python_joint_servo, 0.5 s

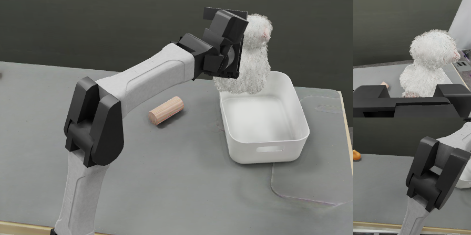R joints -63 110 109 -32 -27 -18, 441 294 263, 46 74 -49, 85 -52 2, 26. Camera 61 -566 966, 21 70 -68, 96 -29 0
arm.servo_j([-1.106, 1.919, 1.897, -0.562, -0.472, -0.315])
arm.gripper.move(0.026)

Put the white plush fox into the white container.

arm.servo_j([-1.155, 2.121, 2.172, -0.646, -0.515, -0.347])
arm.gripper.move(0.000)
